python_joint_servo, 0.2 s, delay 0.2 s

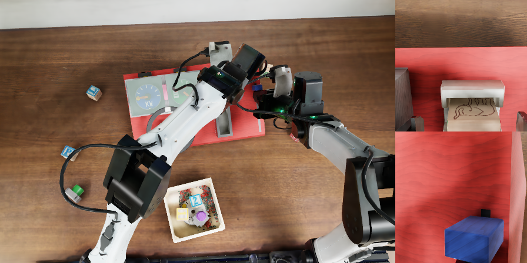R joints 3 101 51 6 -27 8, 440 -153 89, 63 48 -61, 31 -88 -37, 0. L joints -40 128 114 -47 -27 -38, 470 -42 132, 61 8 -79, 13 -99 0, 57. Camera 34 36 895, 36 -2 -93, -4 -100 1
right.servo_j([0.047, 1.760, 0.898, 0.105, -0.463, 0.134])
right.gripper.move(0.000)
left.servo_j([-0.702, 2.239, 1.987, -0.815, -0.473, -0.666])
left.gripper.move(0.057)

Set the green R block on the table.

left.servo_j([-0.697, 2.240, 1.977, -0.794, -0.452, -0.644])
left.gripper.move(0.058)
